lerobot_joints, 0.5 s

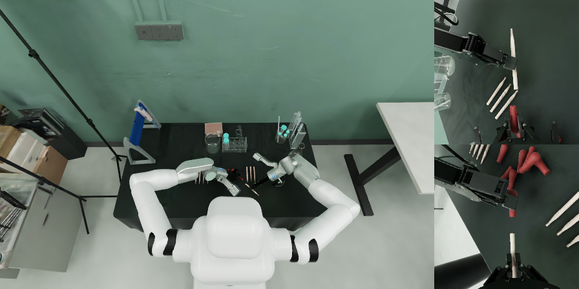R joints 63 54 -87 -84 76 55 42, 357 -128 60, -22 66 -72, 56 -52 -64, 5. L joints -74 30 107 -90 2 -1 -22, 417 -60 64, 19 -69 -70, -58 50 -65, 12. Camera -120 35 1283, 53 3 -85, 4 -100 -1
{"right_j1.pos": 63.2, "right_j2.pos": 54.4, "right_j3.pos": -86.7, "right_j4.pos": -84.3, "right_j5.pos": 75.5, "right_j6.pos": 55.0, "right_j7.pos": 41.8, "right_grip.pos": 7, "left_j1.pos": -73.8, "left_j2.pos": 29.7, "left_j3.pos": 106.7, "left_j4.pos": -89.8, "left_j5.pos": 1.9, "left_j6.pos": -1.5, "left_j7.pos": -22.0, "left_grip.pos": 17}

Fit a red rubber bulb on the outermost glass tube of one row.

{"right_j1.pos": 63.6, "right_j2.pos": 54.5, "right_j3.pos": -87.2, "right_j4.pos": -84.4, "right_j5.pos": 75.9, "right_j6.pos": 54.7, "right_j7.pos": 41.6, "right_grip.pos": 0, "left_j1.pos": -71.2, "left_j2.pos": 31.1, "left_j3.pos": 107.7, "left_j4.pos": -90.0, "left_j5.pos": 7.8, "left_j6.pos": -4.7, "left_j7.pos": -13.6, "left_grip.pos": 0}
